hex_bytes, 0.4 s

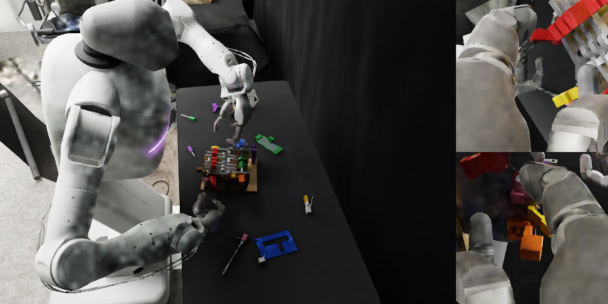R -67 960 683, -14 28 95, -73 -68 9, 35, tips -49 -73 198, -45 -117 199, -24 -78 97, -5 -82 91, 16 -87 80. L -19 867 908, -63 72 -28, 77 55 -33, 47, tips -50 67 199, -48 123 199, -25 77 99, -5 79 94, 14 83 85. Camera 1058, 0 73 69, 100 0 0

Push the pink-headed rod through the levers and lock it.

83A7687589198F77B896880080080080080080080080080080080080080080080080080080080080080079D800800800800800800800800800800800800800800800
